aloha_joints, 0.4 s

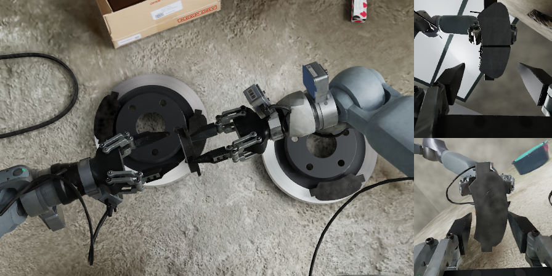R joints -52 51 -10 77 52 -2 -71, 338 -15 308, -2 100 0, 86 1 -50, 47. L joints 10 -38 76 -80 91 24 -61, 346 25 331, -1 -100 2, 87 -1 -50, 67. Camera 135 28 1331, 20 -7 -98, -31 -95 0
[0.180, -0.663, 1.324, -1.398, 1.588, 0.418, -1.066, 0.66, -0.915, 0.887, -0.172, 1.348, 0.907, -0.036, -1.242, 0.47]

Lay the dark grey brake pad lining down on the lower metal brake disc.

[0.189, -0.587, 1.319, -1.323, 1.553, 0.423, -1.206, 0.67, -0.881, 0.796, -0.167, 1.393, 0.854, -0.083, -1.238, 0.02]
